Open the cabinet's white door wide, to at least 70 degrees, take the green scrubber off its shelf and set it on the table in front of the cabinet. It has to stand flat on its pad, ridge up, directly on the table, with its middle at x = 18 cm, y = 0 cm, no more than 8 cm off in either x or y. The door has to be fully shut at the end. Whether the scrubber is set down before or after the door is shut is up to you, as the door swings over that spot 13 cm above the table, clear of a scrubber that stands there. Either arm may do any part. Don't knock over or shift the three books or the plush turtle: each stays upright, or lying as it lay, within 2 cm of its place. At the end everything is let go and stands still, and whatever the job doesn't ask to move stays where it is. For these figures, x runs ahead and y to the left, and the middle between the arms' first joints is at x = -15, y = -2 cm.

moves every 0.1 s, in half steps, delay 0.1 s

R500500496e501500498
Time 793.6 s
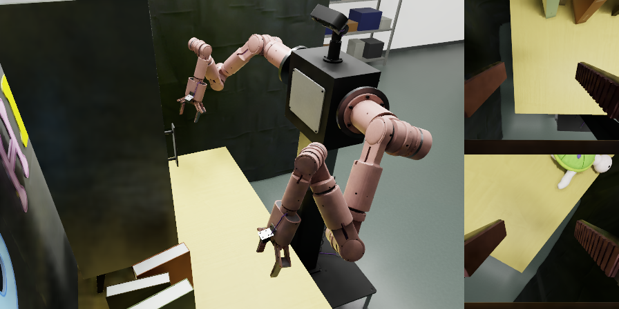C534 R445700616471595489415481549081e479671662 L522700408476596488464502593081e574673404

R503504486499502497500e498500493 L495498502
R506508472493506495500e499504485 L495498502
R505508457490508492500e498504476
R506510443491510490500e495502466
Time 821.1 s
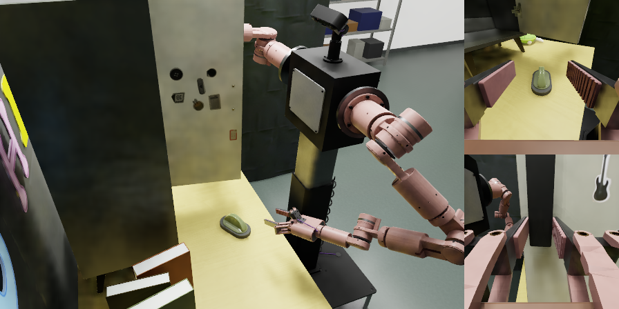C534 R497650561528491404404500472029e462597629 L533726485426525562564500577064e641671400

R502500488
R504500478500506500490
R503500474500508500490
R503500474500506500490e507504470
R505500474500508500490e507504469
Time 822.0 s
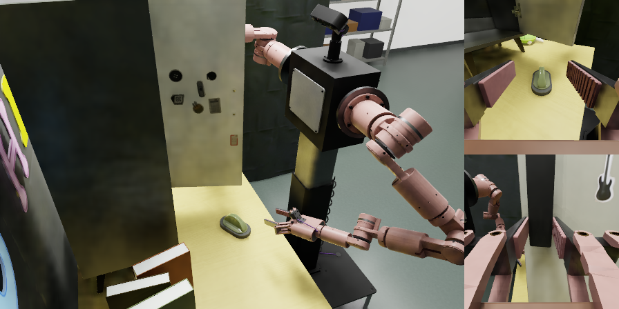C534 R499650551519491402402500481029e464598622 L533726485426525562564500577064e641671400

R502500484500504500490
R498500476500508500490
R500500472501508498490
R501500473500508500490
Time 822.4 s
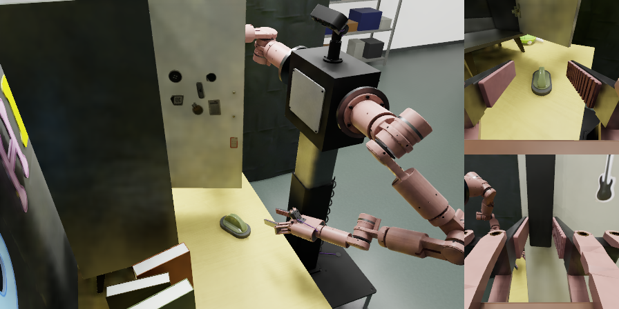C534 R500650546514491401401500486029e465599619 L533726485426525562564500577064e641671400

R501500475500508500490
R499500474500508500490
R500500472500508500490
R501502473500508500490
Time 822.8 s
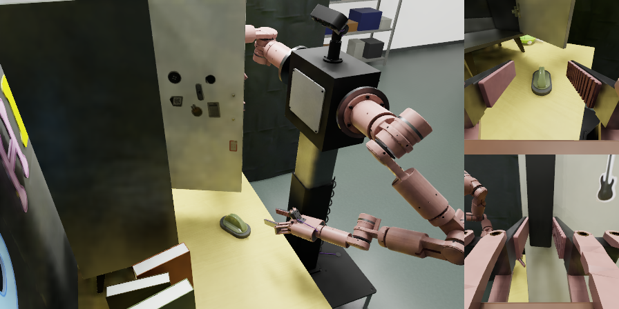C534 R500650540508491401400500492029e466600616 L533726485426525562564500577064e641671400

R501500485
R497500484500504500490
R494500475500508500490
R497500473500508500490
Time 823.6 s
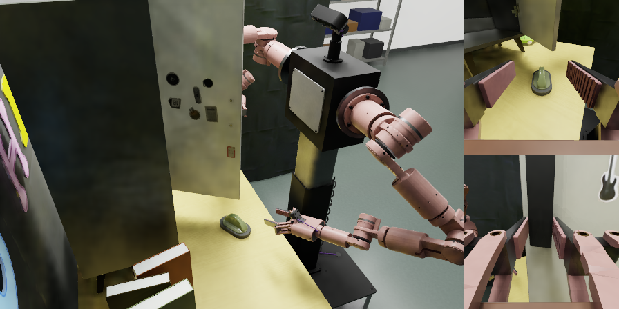C534 R499650529498491400400500502029e469602609 L533726485426525562564500577064e641671400

R494500475500508500490
R497500484
R495500483500504500490
R494500476500508500490
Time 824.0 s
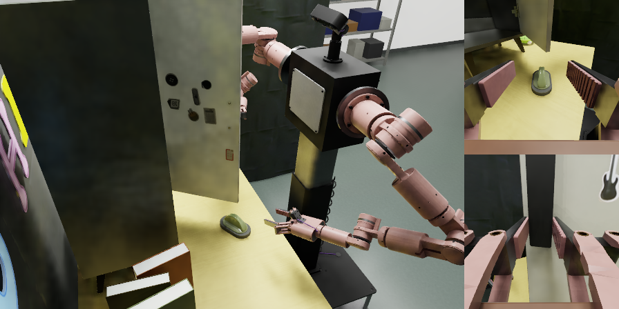C534 R499650525493491401400500507029e471603606 L533726485426525562564500577064e641671400

R492500476500508500490
R493502474500508500490
R493500474500508500490
R492500476500508500490
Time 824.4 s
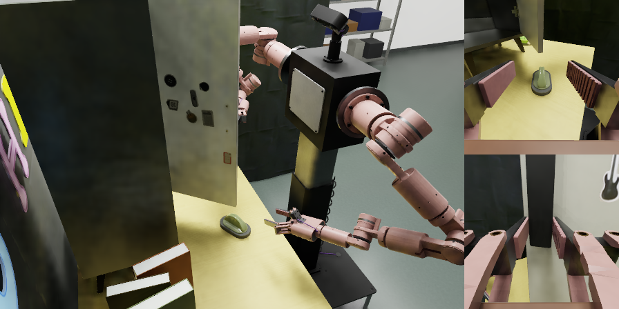C534 R497650519487491401401500513029e473604603 L533726485426525562564500577064e641671400

R491500473500508500490
R493500474500508500490
R495500485
R493500485500504500490
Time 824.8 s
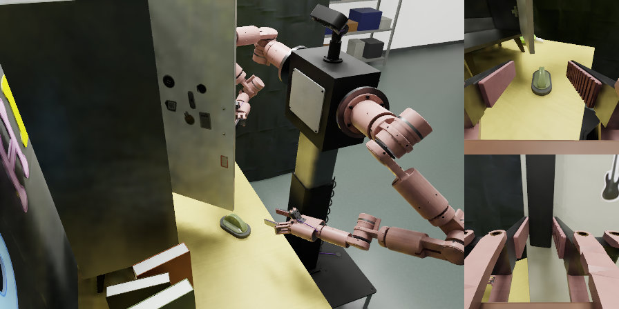C534 R496650514482491402402500518029e475604600 L533726485426525562564500577064e641671400

R489500479500508500490
R489500477500508500490
R488500474500508500490
R488500474500508500490
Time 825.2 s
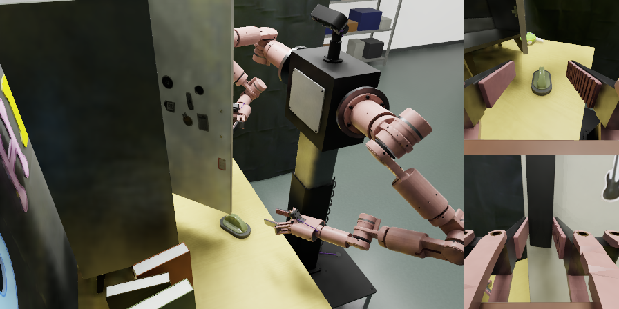C534 R494650509477491403403500523029e477605598 L533726485426525562564500577064e641671400

R489500477500508500490
R487500476500508500490
R488500474500508500490
R492500486
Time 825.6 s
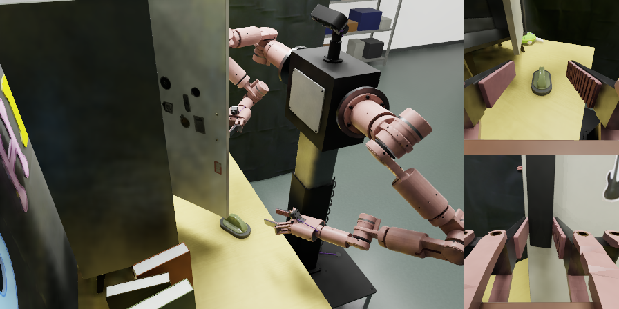C534 R491650503471491405404500529029e478606596 L533726485426525562564500577064e641671400

R492500488500504500490
R486500480500508500490
R485500477500508500490
R485500477500508500490
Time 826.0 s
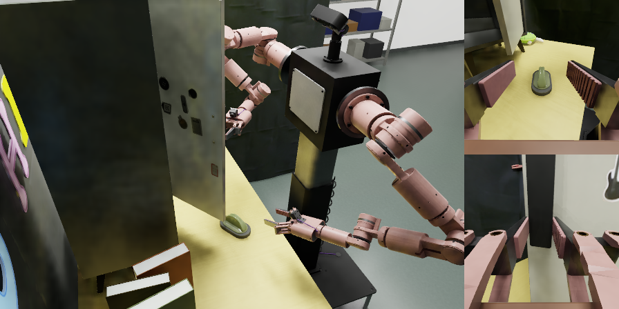C534 R489650499467491406406500533029e480607594 L533726485426525562564500577064e641671400

R483500477500508500490
R485500477500508500490
R485500477500508500490
R485500477500508500490
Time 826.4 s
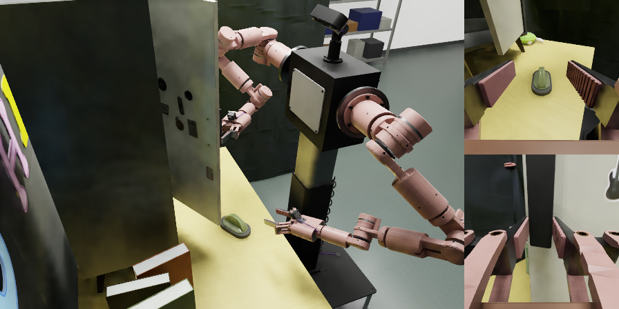C534 R486650494461491408408500539029e482608592 L533726485426525562564500577064e641671400

R492500488
R492500488500504500490
R484500481500506500490
R482500479500508500490
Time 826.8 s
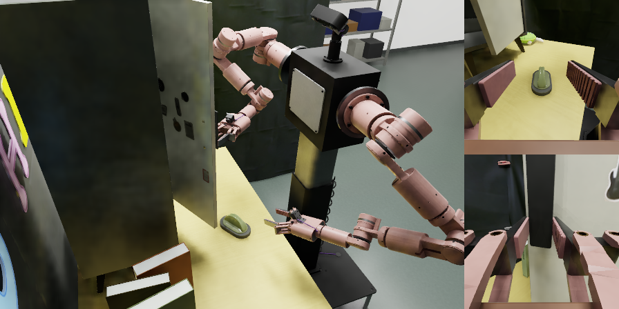C534 R483650490457491410410500543029e483610590 L533726485426525562564500577064e641671400

R482500480500508500490
R482500480500508500490
R482500479500508500490
R482500479498508499490
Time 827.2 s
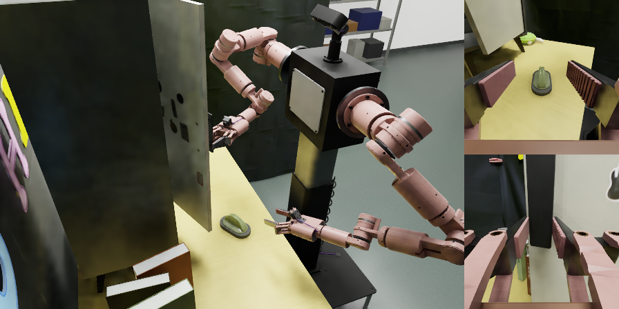C534 R479650486451491413413500549029e485611588 L533726485426525562564500577064e641671400

R482500480500508500490
R489500490
R489500490500504500490
R483500483500508500490
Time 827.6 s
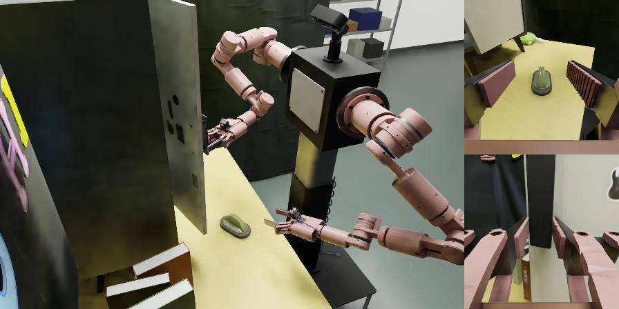C534 R475650482447491415415500553029e487613587 L533726485426525562564500577064e641671400

R479500482500508500490
R479500482500508500490
R478500483500508500490
R480500484500508500490
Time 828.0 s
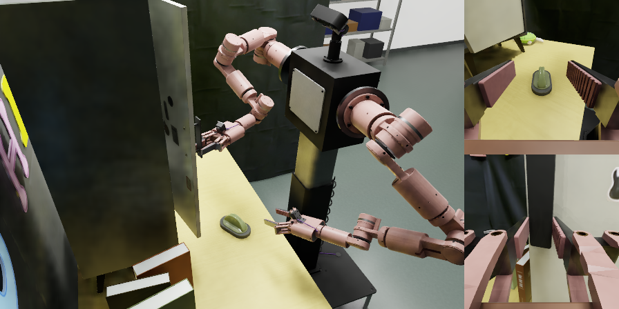C534 R471650478442491419419500558028e489615585 L533726485426525562564500577064e641671400

R481500482500508500490
R481500482500508500490
R489500490
R486500491500504500490
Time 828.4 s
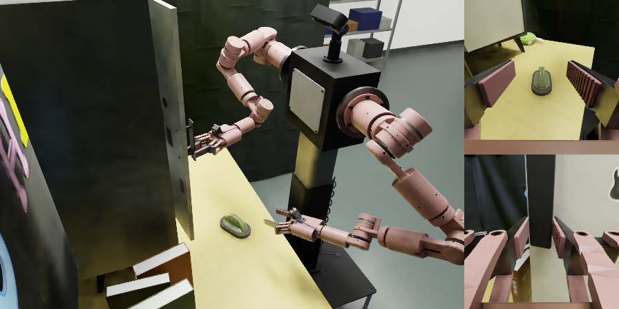C534 R466650475437491422422500563028e492617583 L533726485426525562564500577064e641671400

R480500486500506500490e505520498
R478500485500508500490e506524496
R477502487500508500490
R478502485500508500490
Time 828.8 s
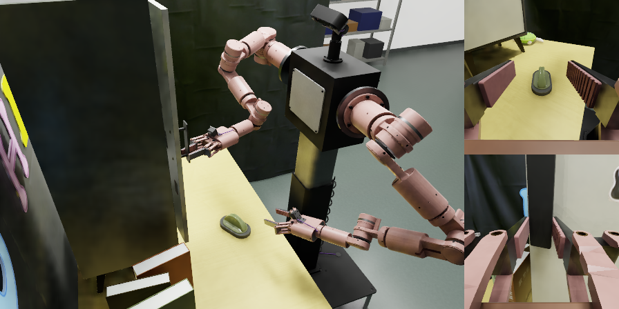C534 R462650472434491426425499567028e494621582 L533726485426525562564500577064e641671400

R478500485500508500490
R478500485500508500490
R478500483500508500490
R488500491
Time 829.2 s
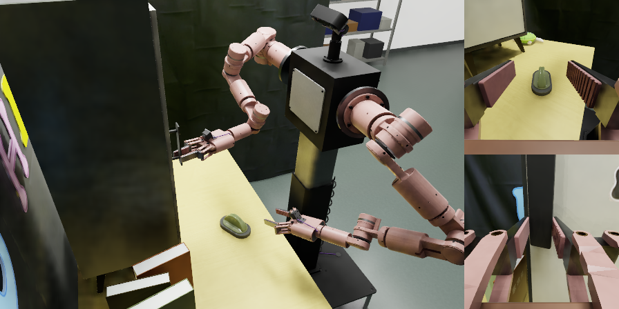C534 R456650469429491430430499571028e497623580 L533726485426525562564500577064e641671400

R491500495e502518501
R486500493500504500490e504522500
R491504497500504500533
R503502499498500499533
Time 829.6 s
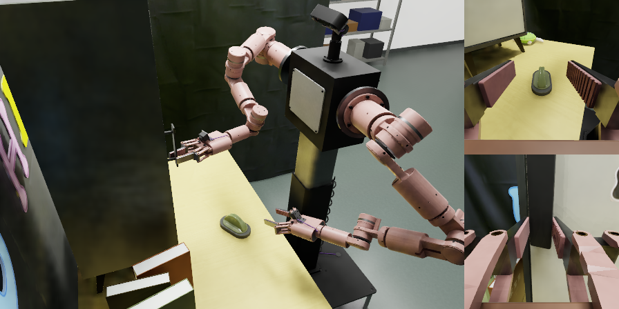C534 R454651467427491432432499573029e499626579 L533726485426525562564500577064e641671400

R500500500500500500528
R500500500500500500510
hold
hold
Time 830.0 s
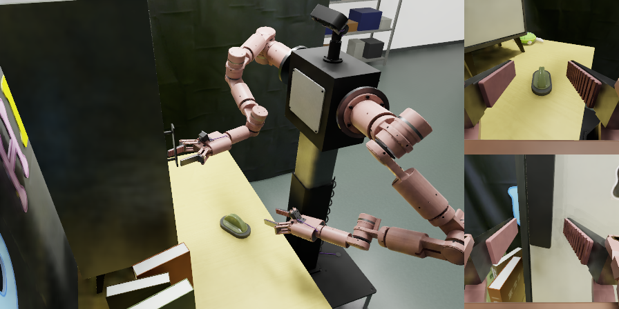C534 R454651467427491432432500573059e499626579 L533726485426525562564500577064e641671400

hold
R523480519
R546462538
R551456540
R551456540
R530474522
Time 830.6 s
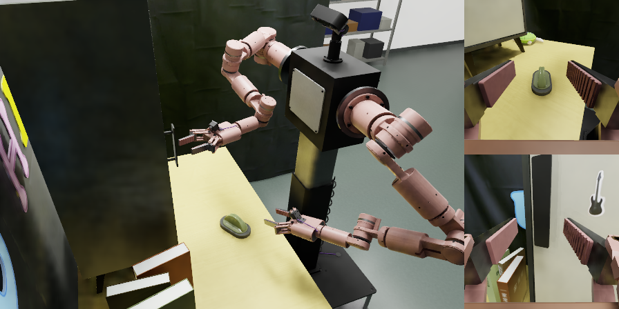C534 R463644475427491432432500573059e496621581 L533726485426525562564500577064e641671400

R508492503
hold
hold
hold
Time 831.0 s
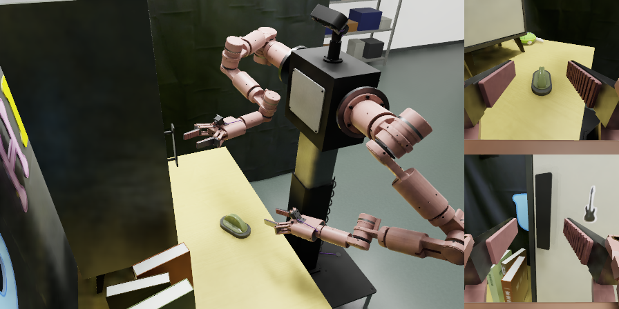C534 R466641477427491432432500573059e495618581 L533726485426525562564500577064e641671400

hold
hold
hold
hold
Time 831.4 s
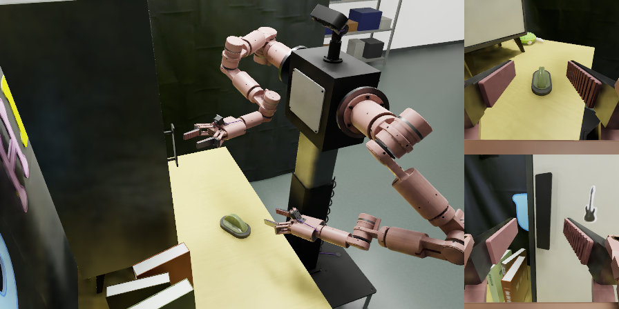C534 R466641477427491432432500573059e495618581 L533726485426525562564500577064e641671400

hold
hold
hold
hold
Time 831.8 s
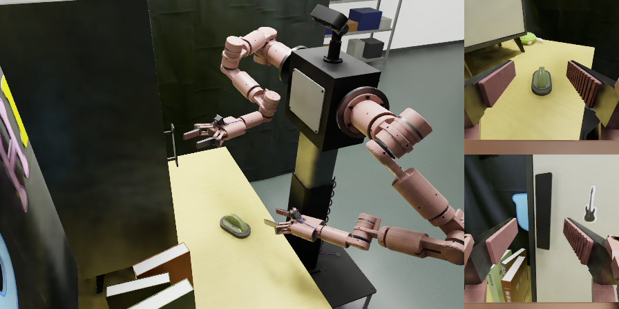C534 R466641477427491432432500573059e495618581 L533726485426525562564500577064e641671400

hold
hold
hold
hold
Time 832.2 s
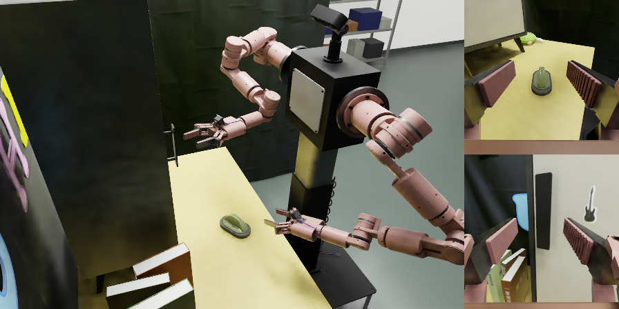C534 R466641477427491432432500573059e495618581 L533726485426525562564500577064e641671400

done
